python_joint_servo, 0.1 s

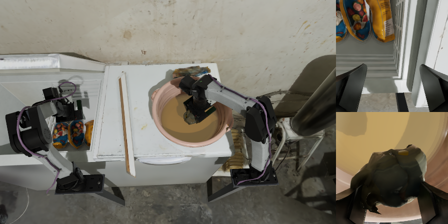R joints 42 116 98 -72 10 100, 287 -136 459, 11 -14 -98, -85 -53 -2, 70. L joints 18 103 54 -16 11 11, 343 484 363, 45 -6 -89, 5 -99 9, 86. Camera -172 21 1338, 48 -3 -88, -4 -100 1
right.servo_j([0.728, 2.023, 1.704, -1.261, 0.174, 1.741])
right.gripper.move(0.070)
left.servo_j([0.314, 1.801, 0.936, -0.284, 0.197, 0.198])
left.gripper.move(0.086)

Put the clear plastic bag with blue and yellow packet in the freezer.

right.servo_j([0.732, 1.942, 1.799, -1.271, 0.204, 1.724])
right.gripper.move(0.030)
left.servo_j([0.303, 1.665, 0.840, -0.245, 0.316, 0.186])
left.gripper.move(0.087)
